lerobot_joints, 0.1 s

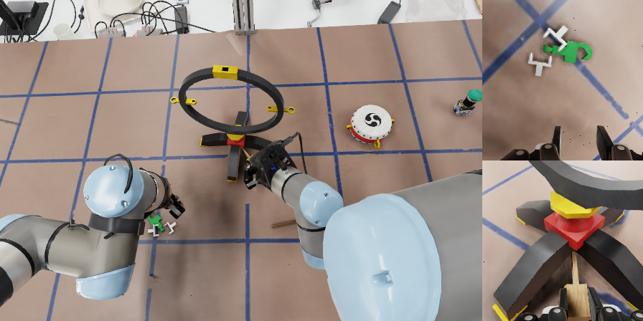R joints 105 -53 131 -214 -74 -14, 523 -21 26, 60 44 -67, 59 -81 -1, 24. L joints -100 -89 -136 -29 95 -146, 410 185 101, 27 4 -96, 66 72 21, 38. Camera 188 -38 806, 40 6 -92, 0 -100 -7
{"right_j1.pos": 105.0, "right_j2.pos": -53.3, "right_j3.pos": 130.6, "right_j4.pos": -213.8, "right_j5.pos": -74.1, "right_j6.pos": -14.1, "right_grip.pos": 27, "left_j1.pos": -100.5, "left_j2.pos": -88.7, "left_j3.pos": -136.2, "left_j4.pos": -29.3, "left_j5.pos": 94.9, "left_j6.pos": -146.0, "left_grip.pos": 43}

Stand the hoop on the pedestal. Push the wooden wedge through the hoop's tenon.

{"right_j1.pos": 105.0, "right_j2.pos": -53.3, "right_j3.pos": 130.6, "right_j4.pos": -213.7, "right_j5.pos": -74.1, "right_j6.pos": -14.1, "right_grip.pos": 0, "left_j1.pos": -109.3, "left_j2.pos": -91.2, "left_j3.pos": -135.9, "left_j4.pos": -37.0, "left_j5.pos": 109.4, "left_j6.pos": -132.8, "left_grip.pos": 43}
